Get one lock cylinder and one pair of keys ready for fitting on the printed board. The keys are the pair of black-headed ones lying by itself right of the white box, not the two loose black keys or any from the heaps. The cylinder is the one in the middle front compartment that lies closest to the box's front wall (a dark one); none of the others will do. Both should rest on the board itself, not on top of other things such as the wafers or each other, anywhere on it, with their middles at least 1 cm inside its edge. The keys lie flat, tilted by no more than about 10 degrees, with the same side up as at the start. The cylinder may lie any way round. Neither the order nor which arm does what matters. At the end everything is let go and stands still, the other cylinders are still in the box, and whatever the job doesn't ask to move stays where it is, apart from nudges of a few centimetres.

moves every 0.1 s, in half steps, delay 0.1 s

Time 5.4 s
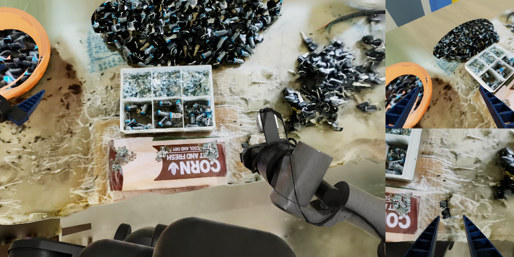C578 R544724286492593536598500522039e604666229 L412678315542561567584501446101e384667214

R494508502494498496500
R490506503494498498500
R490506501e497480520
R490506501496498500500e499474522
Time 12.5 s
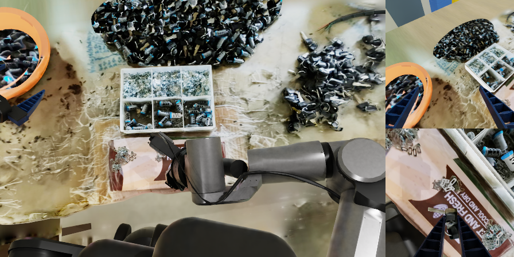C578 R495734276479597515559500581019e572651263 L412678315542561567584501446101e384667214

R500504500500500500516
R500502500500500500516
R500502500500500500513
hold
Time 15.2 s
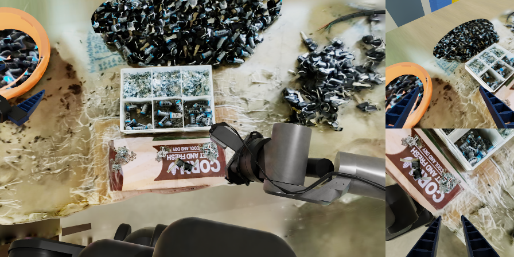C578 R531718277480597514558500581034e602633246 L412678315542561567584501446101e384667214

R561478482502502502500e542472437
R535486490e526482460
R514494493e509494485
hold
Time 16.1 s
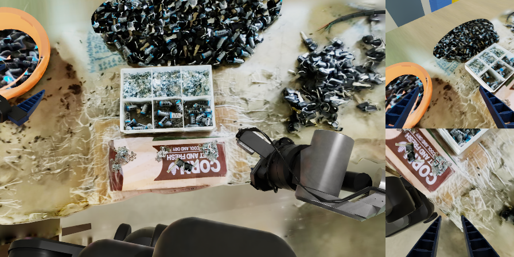C578 R542714274479596515559500581034e611628234 L412678315542561567584501446101e384667214

L528514494492504506492e481460491
L526516496492502506500e479452487
L526522492492502506500
L526518492492504504500
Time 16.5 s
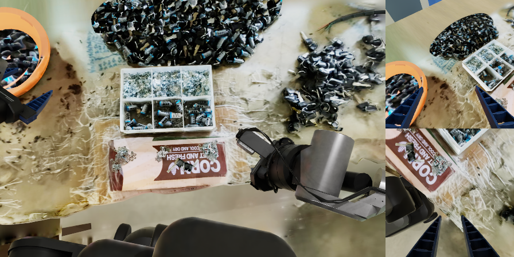C578 R542714274479597515559500581034e611628234 L417680314541565564584501446088e381661213

L518510495494502502500e490472501
L518510497496502504485e488470499
L522518495494502504485
L526518494494502504492
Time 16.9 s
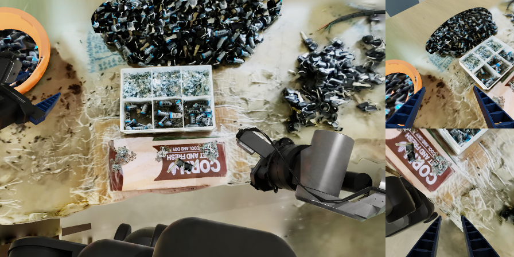C578 R542714274479597515559500581034e611628234 L421683313540569561583501444078e379656214

L526516496494502504500
L526514496494504506500
L526514496494504506500
L528514496494502504500
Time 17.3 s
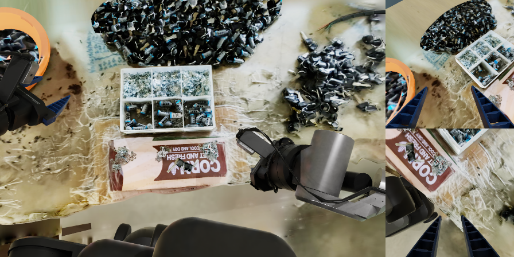C578 R542714274479597515559500581034e611628234 L426686313538573557582501443074e378654216

L522510497
L522510497496502504485
L524512498494502504485e493476518
L528512498496504504492
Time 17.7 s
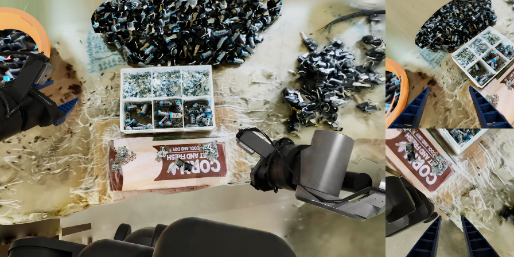C578 R542714274479597515559500581034e611628234 L431689312536576554582501443063e377651219

L526516496496504504500
L528516494494504504500
L528514496494502504500
L528512496494502504500
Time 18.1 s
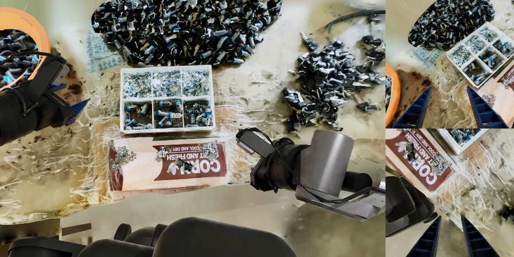C578 R542714274479597515559500581034e611628234 L436692311535579550581501442059e377647224

L522510497496504504500
L520510497496504504485
L524514496496502504485
L526514496496502504492
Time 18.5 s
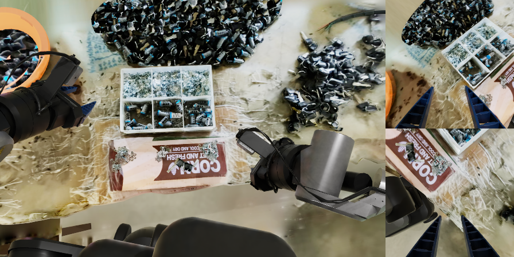C578 R542714274479597515559500581034e611628234 L440695310533582547580501441049e377643229

L528514496494504504500
L526514498494504504500
L524512498496502506500
L524514498496502506500
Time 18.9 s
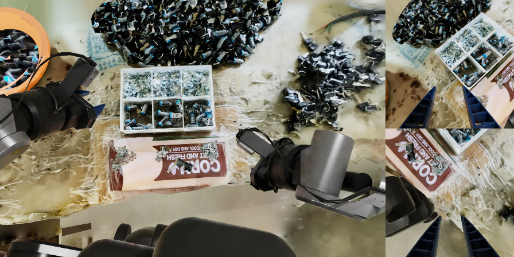C578 R542714274479597515559500581034e611628234 L446698310531585543580501440045e377638236

L522510497496504504500
L522510497496502502485
L524512498494502502485
L524514498494504504492
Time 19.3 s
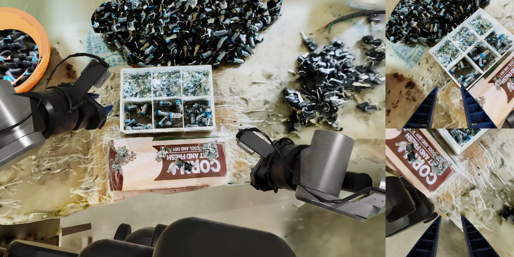C578 R542714274479597515559500581034e611628234 L450701309530587540579501438035e379636242

L524512498496502504500
L526512498496502504500
L528512498494502504500
L528512500494502504500
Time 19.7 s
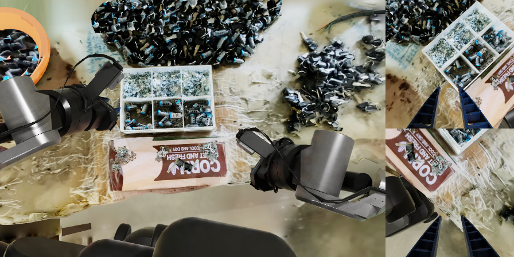C578 R542714274479597515559500581034e611628234 L455704308527590536578502437030e382639249

L522510501
L522510499496502502486e514502525
L522514497494502504486e518500531
L524514498496502504492
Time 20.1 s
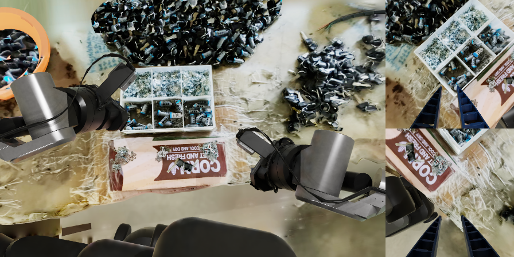C578 R542714274479597515559500581034e611628234 L459707307525591532577501436021e386644255

L526514498496502502500
L526516498494502502500
L526516498494502504500e524494535
L526514498494502504500e524486535
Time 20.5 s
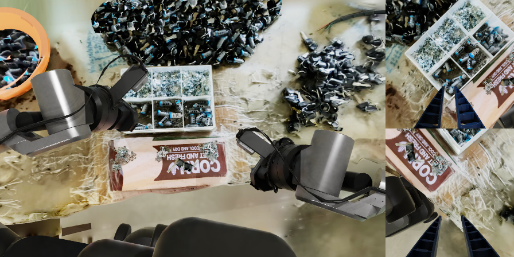C578 R542714274479597515559500581034e611628234 L464710306523593528576501435017e390647261

L518508501
L520512499496502504500
L522516499494502504500
L526516498494502504500e526488530
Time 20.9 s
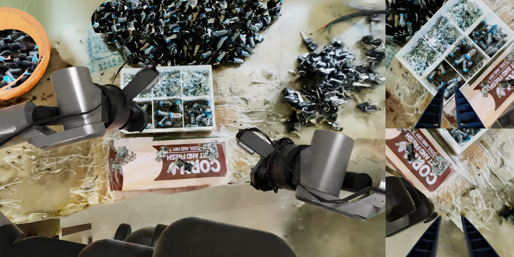C578 R542714274479597515559500581034e611628234 L469713306521595525575501434017e395647267

L522514499494500504500e524478529
L520512499496502504500
L520512499496502502500
L518512499496502502500
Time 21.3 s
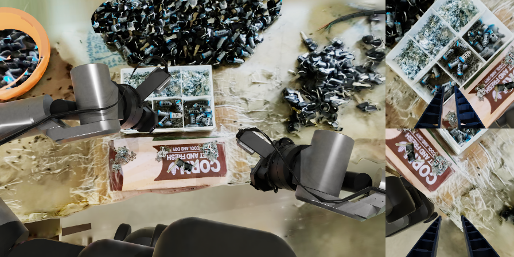C578 R542714274479597515559500581034e611628234 L473716305518596521575500433017e400645272

L516512499496500504500e521480521
L514510499e519472521
L506504504
L506506502498502502500
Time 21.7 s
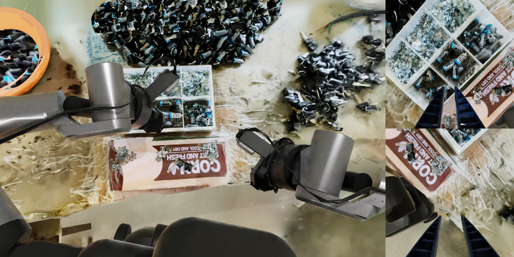C578 R542714274479597515559500581034e611628234 L476718305517597519574500433017e404644276

L508508499496502502500
L510508499496500502500e517482515
L508508499496500502500e517476515
L504506502498502504500
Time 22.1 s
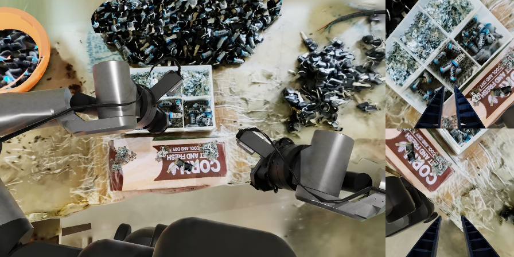C578 R542714274479597515559500581034e611628234 L478720304516597516574499433017e406643277

L506506502498502504500
L508506499496502502500
L506506500e513484509
L506506500498500502500e513480509
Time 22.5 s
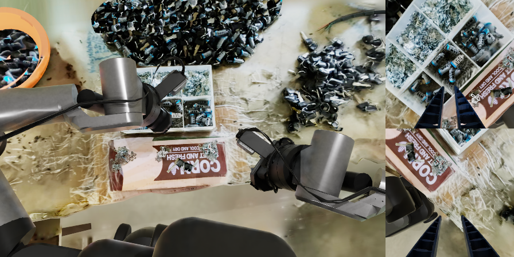C578 R542714274479597515559500581034e611628234 L479721304514598514573499432017e409642279

L504504502498500504500
L506506502
L506508500496500502500
L506506500
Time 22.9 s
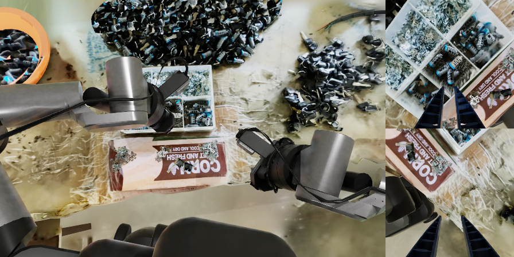C578 R542714274479597515559500581034e611628234 L481722304512599512573499432017e411640281

L506506500496502502500e515484509
L504504500e513480509
L502500504
hold
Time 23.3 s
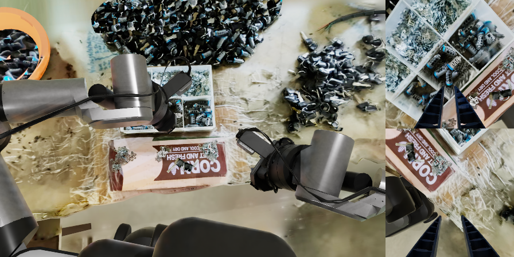C578 R542714274479597515559500581034e611628234 L481723304511599510573499431017e414638282

hold
hold
L502512502
L502524504
L500530502
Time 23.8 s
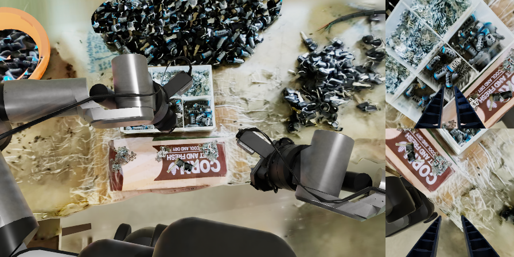C578 R542714274479597515559500581034e611628234 L482725305511599510573499431017e414639283

L500530500
L502530502
L502526502
L500522500
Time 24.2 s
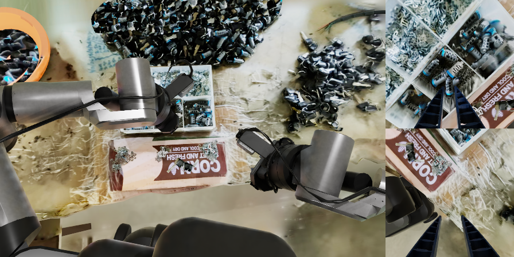C578 R542714274479597515559500581034e611628234 L482730305511599510572499431017e415642283

L500520500
L500516500
L500510500
L500508500
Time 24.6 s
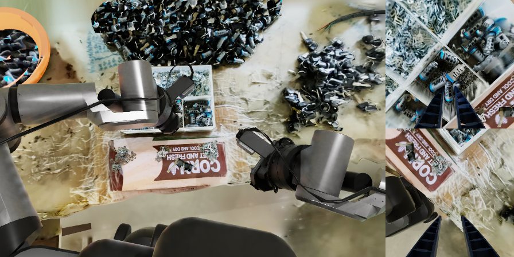C578 R542714274479597515559500581034e611628234 L483733306511599510573499431017e416644283

L500506500
L498504500500500500484
L498502500500500500484
L498502500500500500490
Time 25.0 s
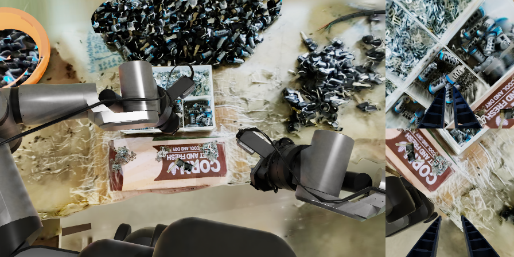C578 R542714274479597515559500581034e611628234 L483734306511599510572499431011e417644283

L498502500500500500490
L498502500500500500490
L498490498
L496478498
L500476498
L502474502
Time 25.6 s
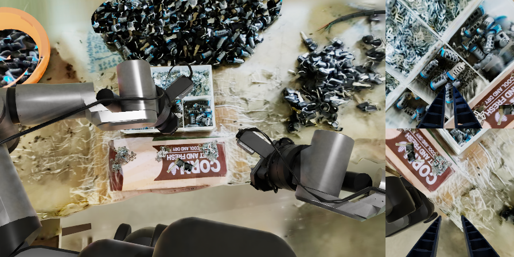C578 R542714274479597515559500581034e611628234 L482732305511599510573499431011e416643283

L502470500
L500466500
L502466500e500470502
L502470500e500470502
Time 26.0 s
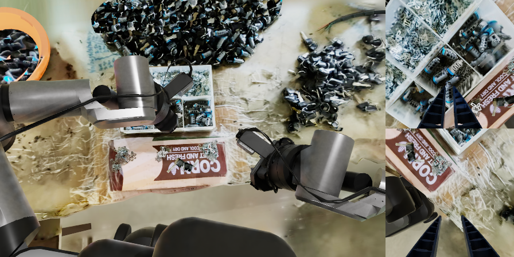C578 R542714274479597515559500581034e611628234 L482728305511599510573499431011e415640283

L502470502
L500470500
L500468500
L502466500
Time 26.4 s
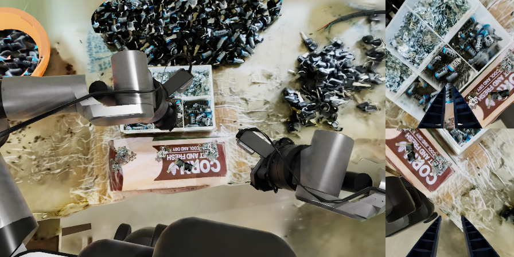C578 R542714274479597515559500581034e611628234 L482721305511599510573499431006e415635283

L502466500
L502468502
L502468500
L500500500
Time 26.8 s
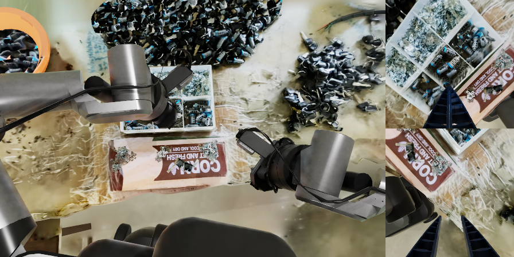C578 R542714274479597515559500581034e611628234 L482716305511599510573499431000e414633283

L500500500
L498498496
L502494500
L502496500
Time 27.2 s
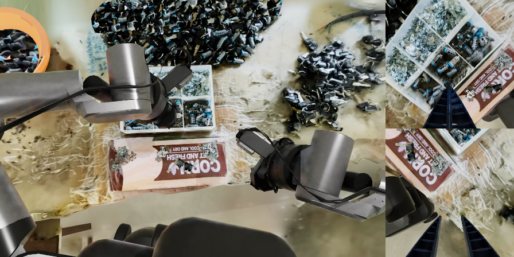C578 R542714274479597515559500581034e611628234 L482715305511599510573499431000e414632282

hold
L500500498494514500519
L498504498488528499519
L496510500488530497514
L494514498488528497500
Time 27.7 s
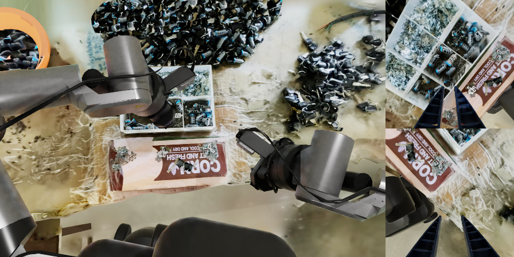C578 R542714274479597515559500581034e611628234 L481715305513599503562495422018e414633283

L498512498490518499500
L498510500494512500500e510494503
L496510500494514498500e508492503
L494510502494514498500
